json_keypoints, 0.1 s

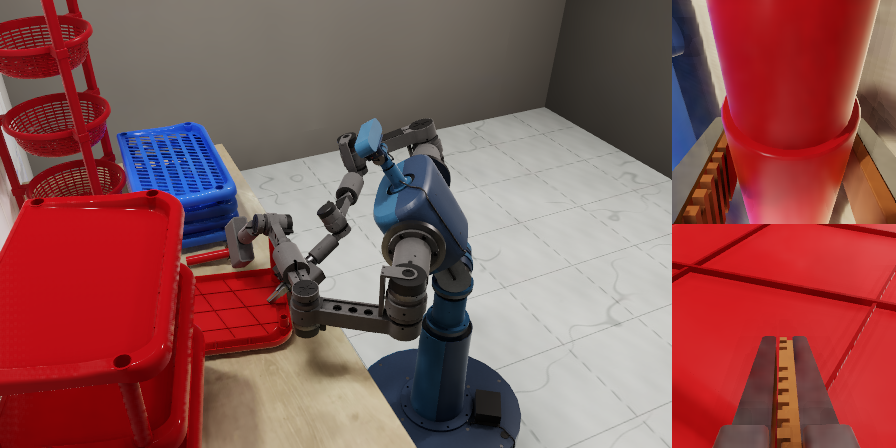R 506 213 44, 56 74 -37, 80 -60 1, 0. L 700 11 34, 51 -45 -74, -35 67 -65, 30. Base. Camera 80 1516 1232, 15 -81 -56, -98 -18 0
{"right": {"points": [438.4, 124.1, 88.3, 497.5, 219.0, 43.6, 513.5, 207.0, 43.8]}, "left": {"points": [638.9, 64.7, 122.4, 691.2, 28.0, 17.8, 708.7, -5.6, 50.2]}, "base": [0.0, 0.0, 0.000]}

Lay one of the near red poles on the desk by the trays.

{"right": {"points": [438.3, 124.2, 88.3, 497.5, 219.1, 43.6, 513.7, 206.9, 43.8]}, "left": {"points": [639.1, 64.7, 122.4, 688.8, 32.4, 13.5, 711.0, -10.1, 54.4]}, "base": [-0.1, -0.1, 0.001]}
